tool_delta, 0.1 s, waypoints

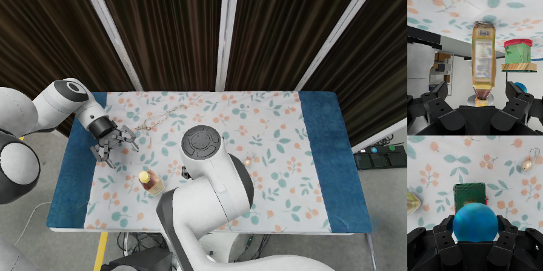R -6 678 141, 2 100 2, 100 -2 -5, 61. L -287 721 219, 62 28 -73, 76 4 65, 85. Camera 864, -2 92 39, 100 3 0

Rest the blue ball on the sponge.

R499492499503498498460 L496499498500499500500
